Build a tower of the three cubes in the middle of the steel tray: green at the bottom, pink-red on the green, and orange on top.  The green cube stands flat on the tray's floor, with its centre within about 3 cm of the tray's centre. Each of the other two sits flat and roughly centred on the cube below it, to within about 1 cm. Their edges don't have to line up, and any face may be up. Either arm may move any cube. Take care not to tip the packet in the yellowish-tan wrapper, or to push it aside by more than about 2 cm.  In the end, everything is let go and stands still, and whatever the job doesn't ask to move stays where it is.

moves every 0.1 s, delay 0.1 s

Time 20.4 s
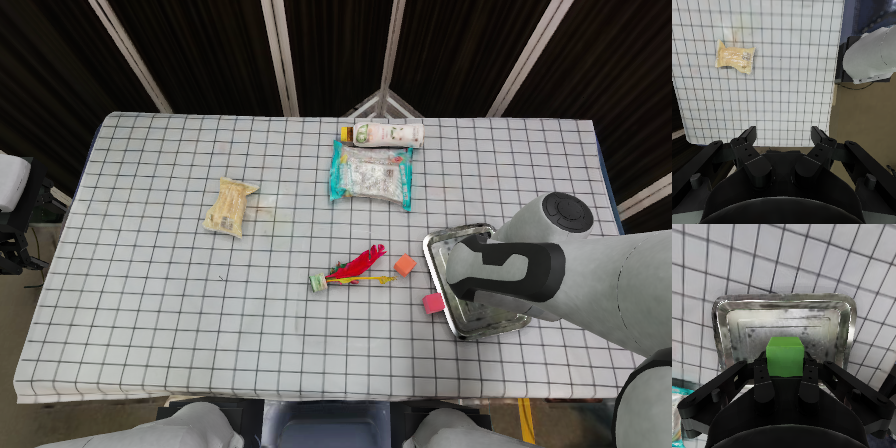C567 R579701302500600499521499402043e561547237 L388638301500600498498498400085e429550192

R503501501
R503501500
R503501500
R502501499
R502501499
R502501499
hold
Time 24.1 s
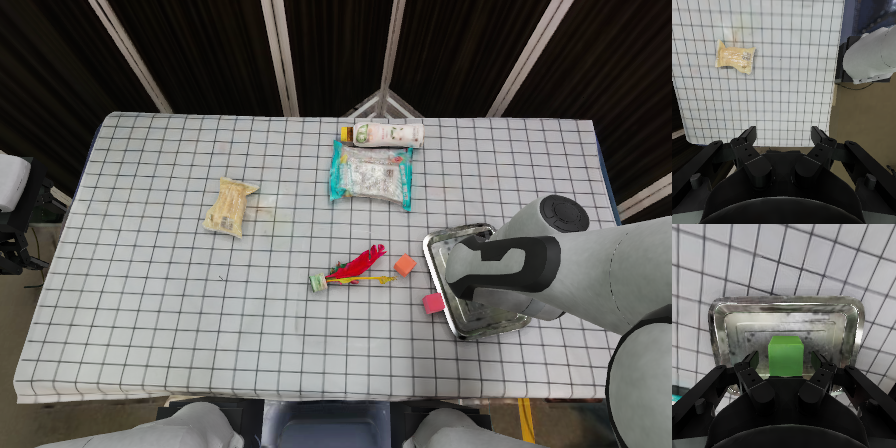C567 R580701303500600499521499402082e561548237 L388638301500600498498498400085e429550192

R454439493498499513488
R437455481498499517492
R428472469497498519500
R437495458497498518500
R448511452497498517500
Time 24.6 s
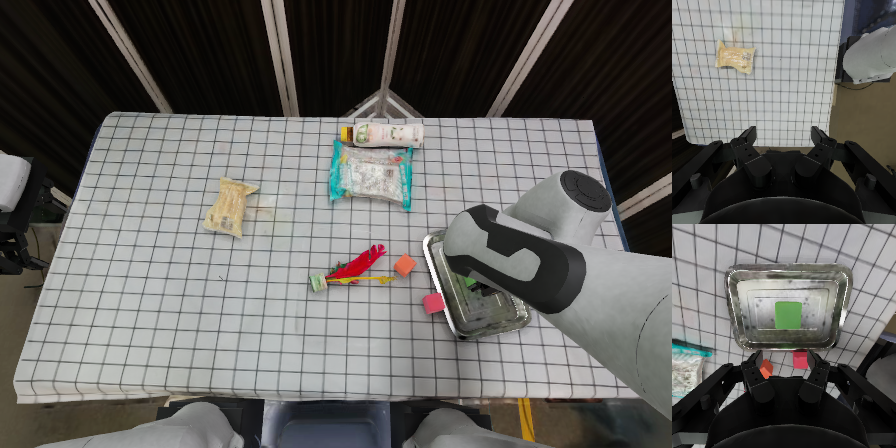C567 R562687299483598496522500403069e557545220 L388638301500600498498498400085e429550192

R466521459497499515500
R479525470498500513500
R488521484499500509500
R494518494499500506500
R496512498499500503500
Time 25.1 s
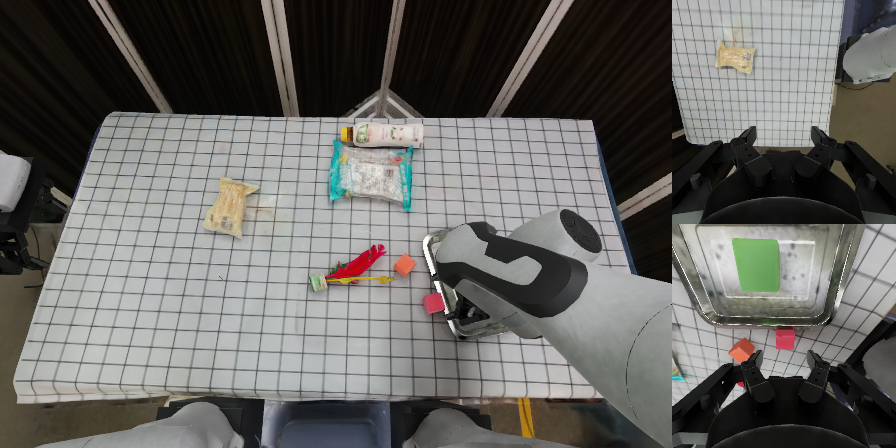C567 R554694287469595492523500403069e558545220 L388638301500600498498498400085e429550192

R496507501
R496503504
R496500505
R496500505
R497500504
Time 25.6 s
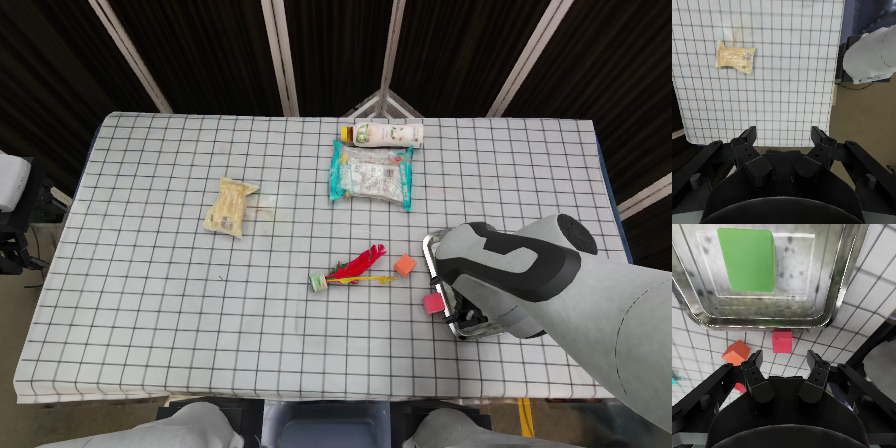C567 R554696287468594491524499403069e558545223 L388638301500600498498498400085e429550192

R497500503
R498500502
hold
hold
hold
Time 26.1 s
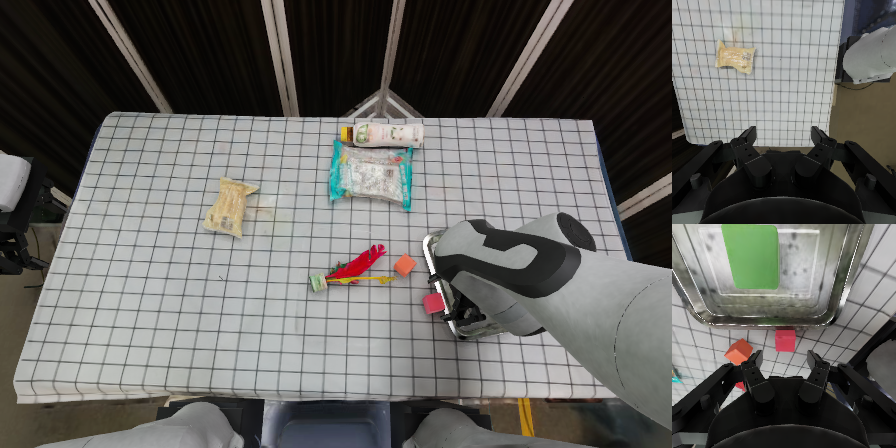C567 R553696288467594492523500403069e558545225 L388638301500600498498498400085e429550192

hold
R498510499
R496521499
R496530498500501500500
R497536497
R500532498
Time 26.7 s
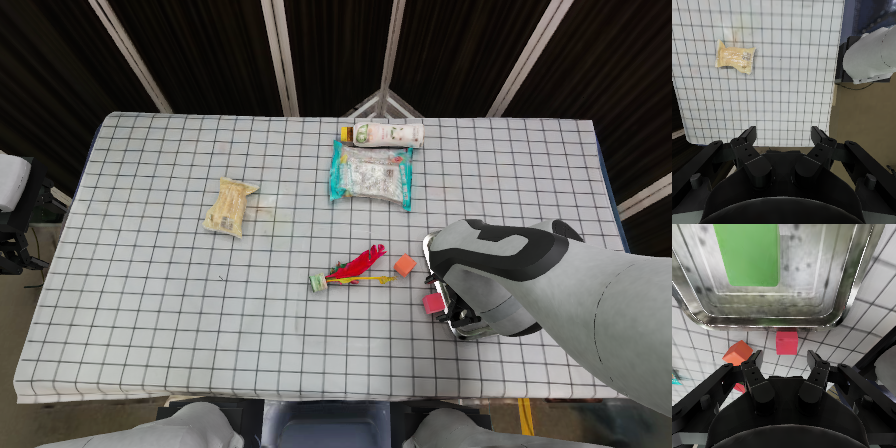C567 R552702288466594494522502402069e558546231 L388638301500600498498498400085e429550192

R501525500
R501515502
R500508503
R499503503500500500460
R498500502500500500460
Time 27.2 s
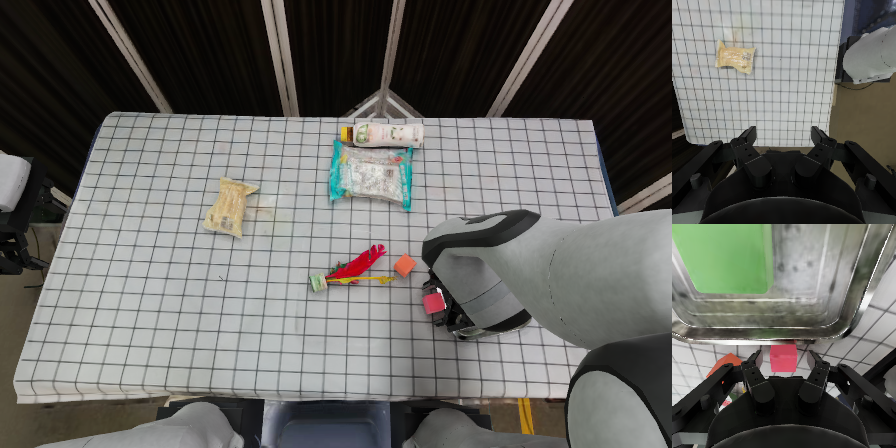C567 R553708287467594492522500402066e556548241 L388638301500600498498498400085e429550192

R497499502500500500460
R497499501500499500460
R497499501500499500460
R498500500500500500461
R499500500500500500469
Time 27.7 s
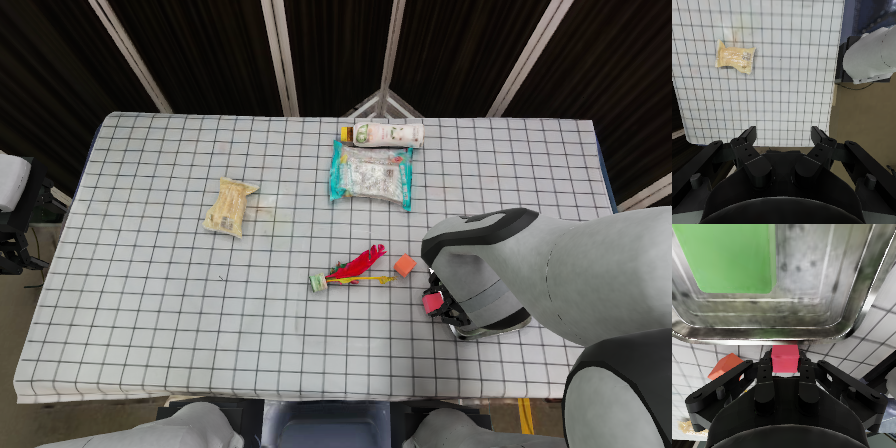C567 R552708288467594492522500403031e556548242 L388638301500600498498498400085e429550192

R500500500500500500469
R500500500500500500469
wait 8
R501488499
R500477499
R500457500
R499439498
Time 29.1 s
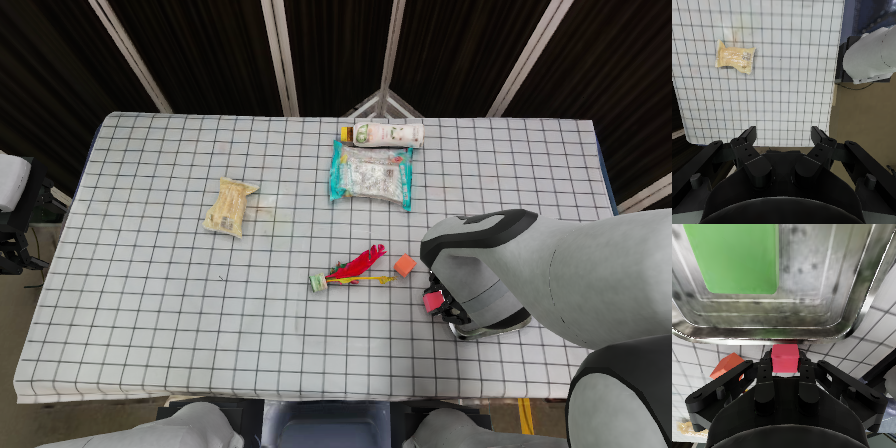C567 R553707289468595492523499403031e556548239 L388638301500600498498498400085e429550192

R510427501
R522421505501502502490
R543438512501502502490
R558457520
R562484522
